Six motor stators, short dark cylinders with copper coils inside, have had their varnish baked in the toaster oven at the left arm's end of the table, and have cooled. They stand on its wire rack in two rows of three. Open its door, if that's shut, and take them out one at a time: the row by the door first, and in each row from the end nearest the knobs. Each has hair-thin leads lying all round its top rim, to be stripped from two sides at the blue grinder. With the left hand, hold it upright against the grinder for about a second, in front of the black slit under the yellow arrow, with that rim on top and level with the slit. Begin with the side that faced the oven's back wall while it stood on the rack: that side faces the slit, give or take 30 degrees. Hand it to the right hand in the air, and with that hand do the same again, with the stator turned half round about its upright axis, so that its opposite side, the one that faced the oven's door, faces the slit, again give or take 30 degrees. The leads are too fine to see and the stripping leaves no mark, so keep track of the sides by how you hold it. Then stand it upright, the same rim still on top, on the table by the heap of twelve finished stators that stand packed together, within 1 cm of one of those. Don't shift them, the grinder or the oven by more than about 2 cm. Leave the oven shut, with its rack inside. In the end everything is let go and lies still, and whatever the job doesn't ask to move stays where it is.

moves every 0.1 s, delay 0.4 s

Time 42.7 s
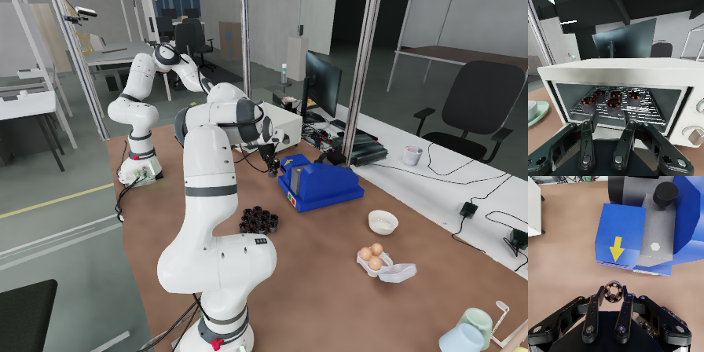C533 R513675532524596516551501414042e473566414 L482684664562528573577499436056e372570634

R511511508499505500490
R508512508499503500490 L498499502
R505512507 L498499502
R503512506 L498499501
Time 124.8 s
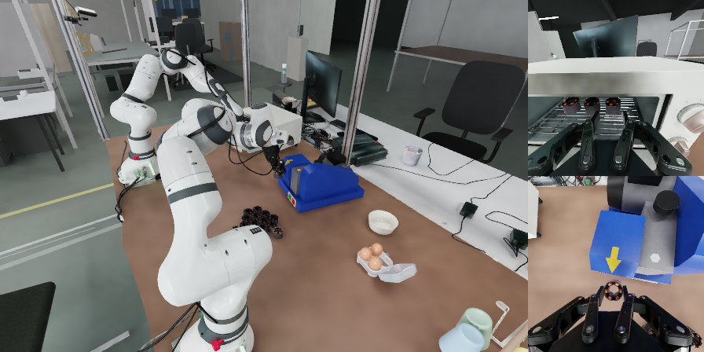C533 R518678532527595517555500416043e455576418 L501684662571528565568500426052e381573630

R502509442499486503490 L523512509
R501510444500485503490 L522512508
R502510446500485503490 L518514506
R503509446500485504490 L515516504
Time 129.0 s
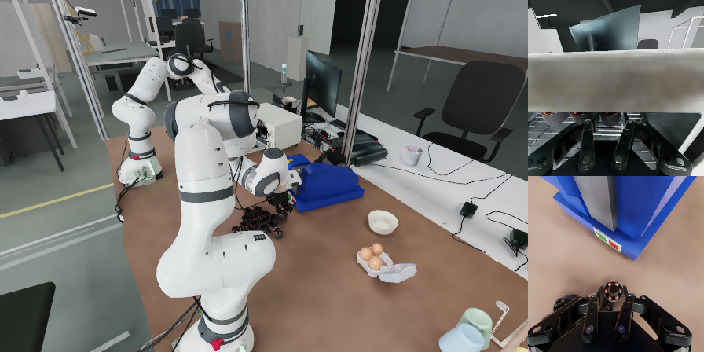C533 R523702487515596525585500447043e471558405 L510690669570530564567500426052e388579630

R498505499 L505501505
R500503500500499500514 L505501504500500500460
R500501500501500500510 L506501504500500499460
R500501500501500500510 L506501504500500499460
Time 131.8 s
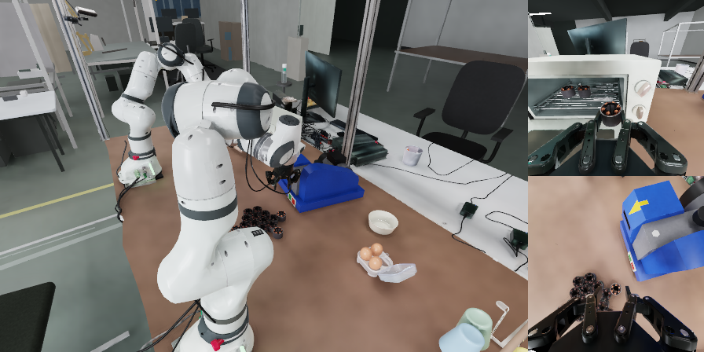C533 R520671491497595530599499513053e479546383 L493685639574530560564498423042e383565620

R502496508499473500500 L492493457505500502490e506498490
R503498509498473500500 L492495457504500502490
R503498509498473500500 L492499458504499503490
R504498509498474500509 L493500458504500503490
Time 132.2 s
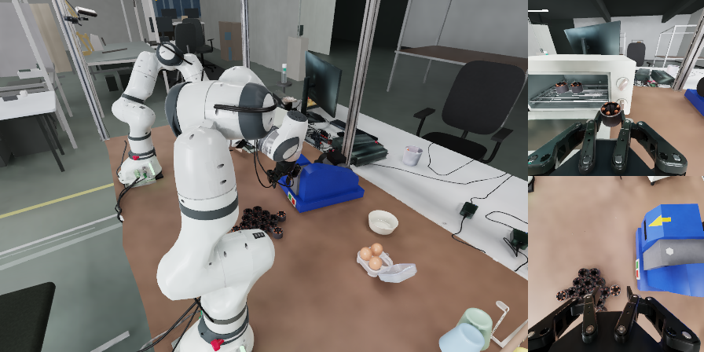C533 R519668493489595528591499540059e480546383 L493684625575530558562496422042e384565618

R504498509498474500509 L494500458504500503490
R504498509498473500509 L495500458504500503490e513509495
R504498508498473500500 L496499459504499503490e514510496
R504499508498473500500 L497500460503499503490
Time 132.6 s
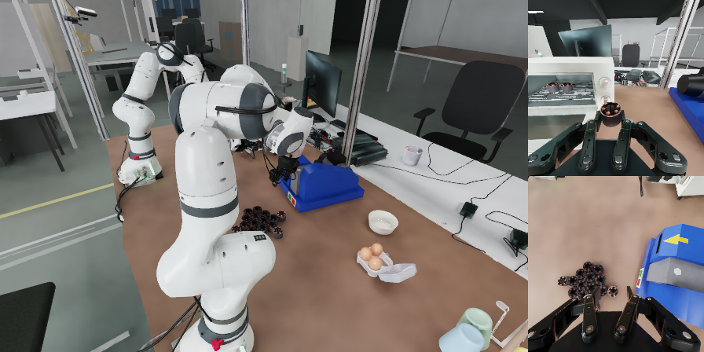C533 R518666494481595524576498565059e480547386 L495682610578529556560496420042e387565615

R504499508498474500500 L498501460503499503490
R505499507497474500500 L500501460503499503490
R505499506497473500500 L501501459503499503490
R507499505497473499500 L501500459504499503490
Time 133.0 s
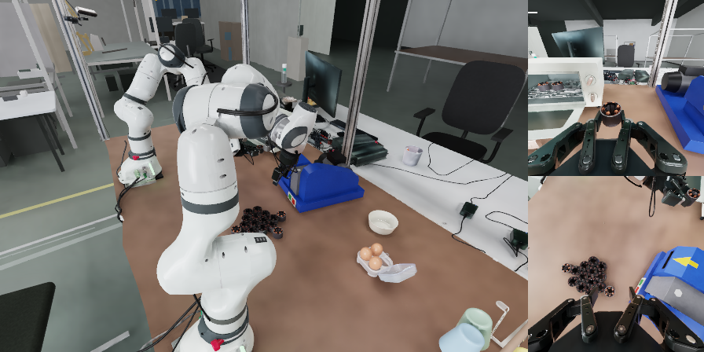C533 R518665496476595518555498583068e481549390 L496681595579529553557497418042e391568612

R508499505496473498500 L501500459504500503490
R509500503496473498500 L501500459504500503490
R510500502496472497500 L500501459503499503490
R511500501496473497500 L500500459503499503490
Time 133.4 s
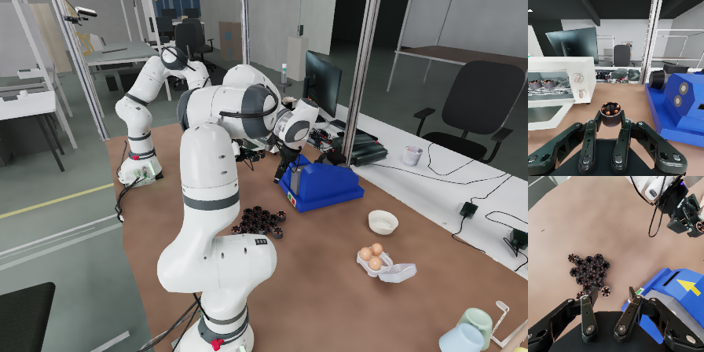C533 R517663498471595512530497595068e482551394 L498681581581529551554496416042e396571609

R512500500495475497500 L501500459504499503490
R512500499495480497500 L502500459504499503490
R513501498495484497500 L504501460504499504490
R513502497495490497500 L508502461504500504490
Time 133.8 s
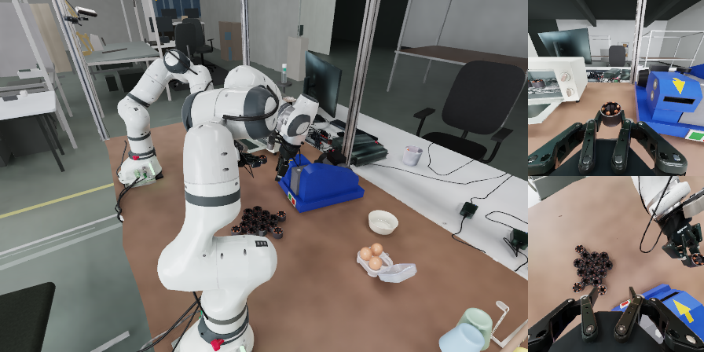C533 R516662501469595505503496600068e482554399 L500681567583528548552496414042e401575604

R513503495495494498500 L512502463503500504490
R513503494495497498500 L517503466503501503490
R513502493496498498500 L518503471504501503490e512515480
R512502492496499498500 L514504480504500503490e509511483
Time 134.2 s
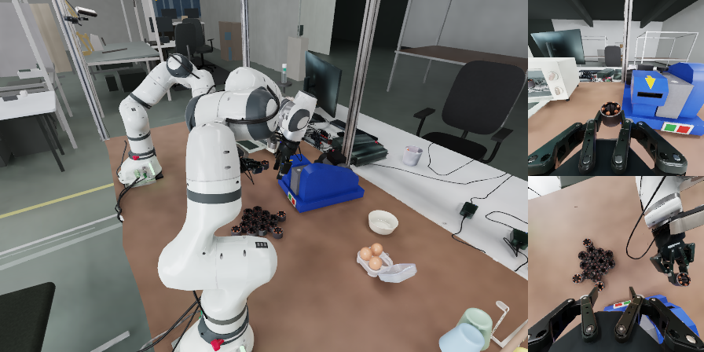C533 R515661502469595499482496598068e483556402 L503681552584528546549496413042e406579599

R512502492496499498500 L515504486504501503490
R510502494496499498500 L516504490503501503490
R506501497497500499500 L516503492503501503490
R503501500 L515502493503501503490
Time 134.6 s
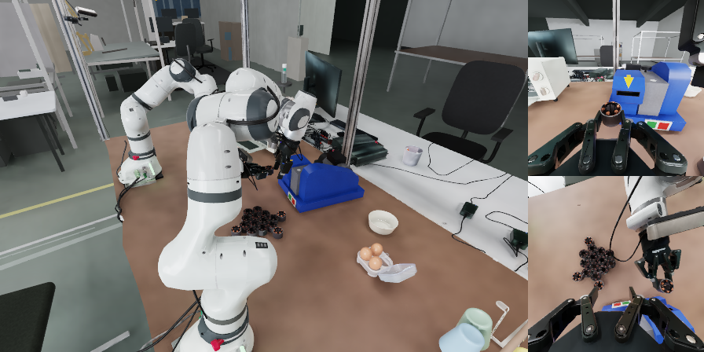C533 R516661503470595497479496598068e483557403 L509681540585528544546496411042e410584593

L509502495503501503490
L507501497503501502490
L506501500503502502490
L507501501503502502490
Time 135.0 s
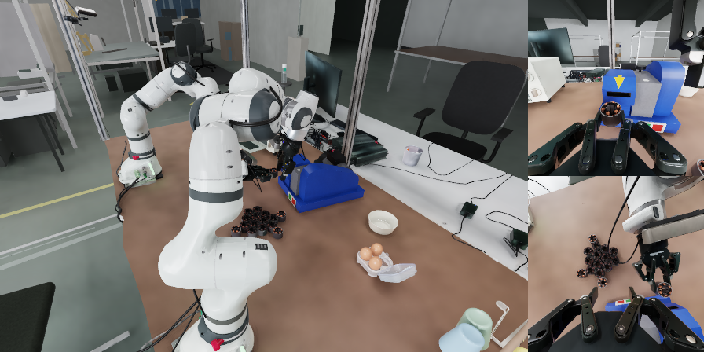C533 R519662501471595494478499597068e485557403 L514682537586529543546497411042e412587590

L508500502503502502490
L509500502503501502490
L508500501503501502490
L505500500503501502490
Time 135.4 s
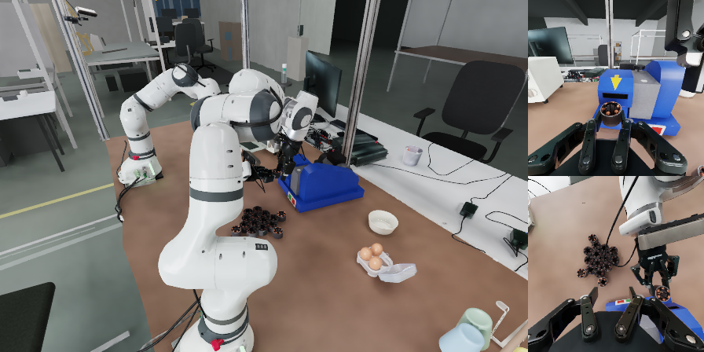C533 R519662501471596493478500597068e485558404 L517682536585529543546497411042e413588590

L502500499503502502490
L500500498503502502490
L499500498503502502490
L499500499503501502490
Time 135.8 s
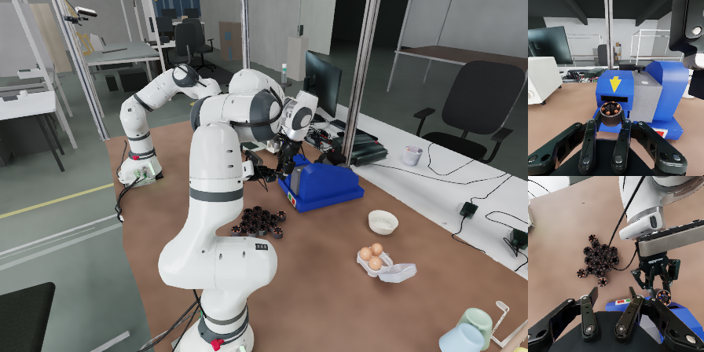C533 R519662501471596493478500598068e485558404 L519682537585529543546497411042e414589590

L499500499503501501490
L499500499503501501490
hold
hold
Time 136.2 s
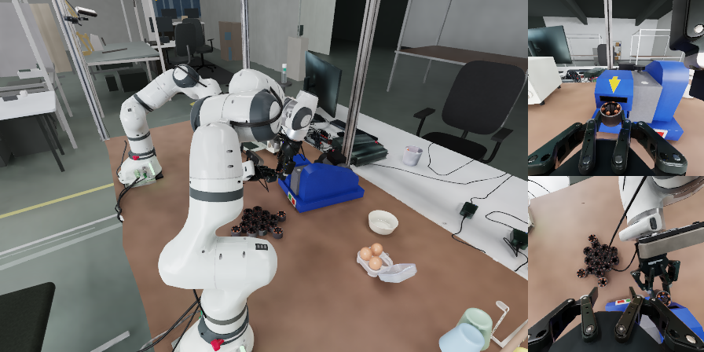C533 R519662501471596493478500598068e485558404 L520682537585530543546497411042e414589590

hold
hold
hold
hold
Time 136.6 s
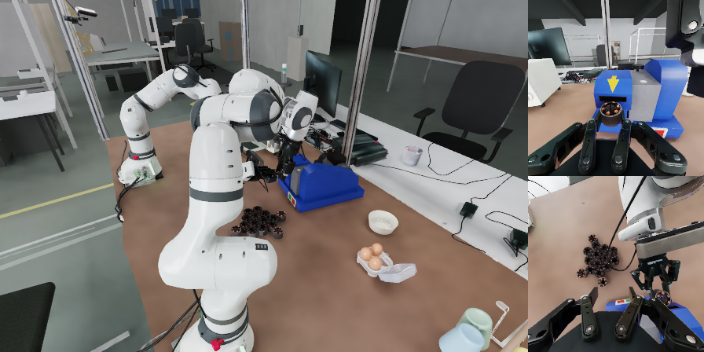C533 R519662501471596493478500598068e485558404 L520682537585530543545500411042e414589590

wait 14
L502499501
L504499502
L507498503
L509498504
L508499504
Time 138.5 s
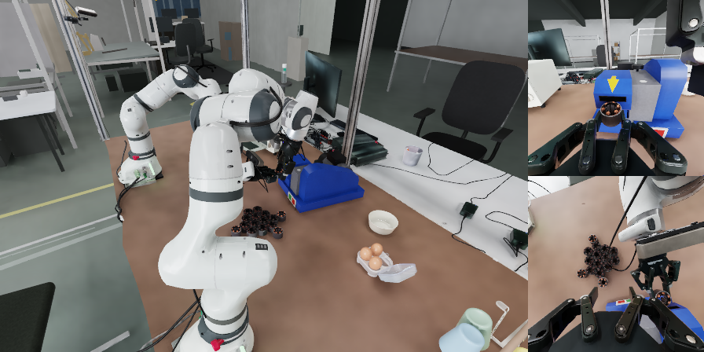C533 R519662501471596493478500598068e485558404 L520682537585529543545501411042e414589590

L508499504
L508499504
L508499504
L508499504
L508499504
L508499504
L508499504
L508499504
L508499504
L508499504
L508499504
L508499504
L508499504
L500498501
L491498497
L480497491500501500490
L469496485500503500490
R495501508 L465494476499507500490
R491502517 L465492471499511500490
R485504529 L470489469499514499490
R481506540 L475487468499517499490
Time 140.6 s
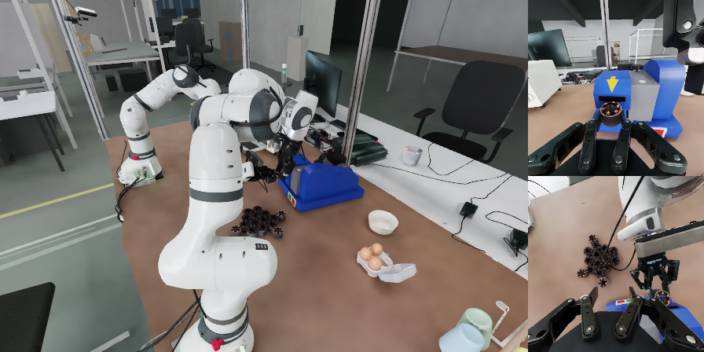C533 R519662501471596493478500598068e485558404 L519682535586529543544501410042e414589589

R480510547 L479489473498516500490
R481513547 L483491480498513500490
R487513538 L487493490498509500490
R489518528 L490495498497505501490
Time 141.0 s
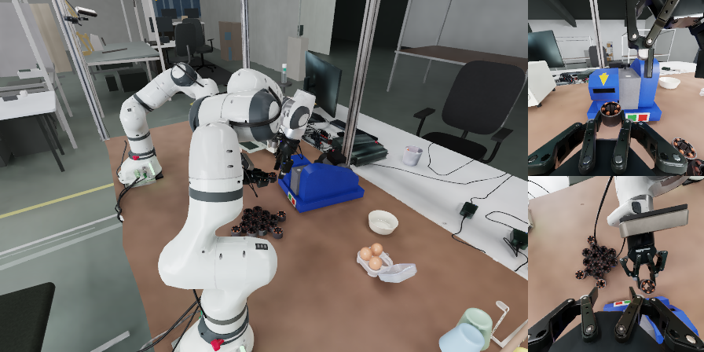C533 R516661504472596494478500597068e484559405 L511681525590529534535502406042e413587588

R491520521499501503500 L492497502497503501490
R491519516499502503500 L494497504497502501490
R492518513500502504500 L494497504497502501490
R493516512500502503500 L494497504497502501490
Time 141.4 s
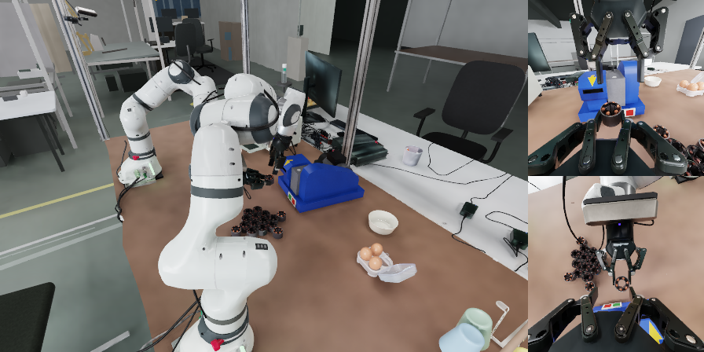C533 R510663514474596494477500597068e483563410 L508679518593528524524503403042e411584588

R493515511500502503500 L495496504498502501490
R494514510501502504500 L496496503
R494515509501502504500 L498497501
R494515509501502504500
